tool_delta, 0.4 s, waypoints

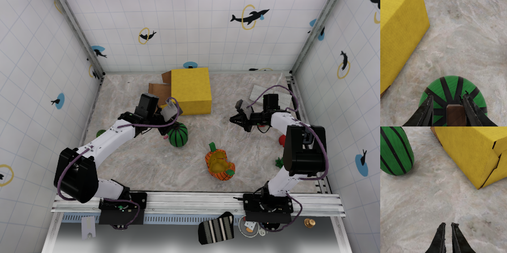R 171 831 514, -82 49 30, 39 8 92, 7. L -88 779 471, 62 70 35, 50 0 -87, 27. Camera 946, -3 87 50, 100 3 0

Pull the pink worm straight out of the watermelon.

R556456526475505505515 L491505500498496498508
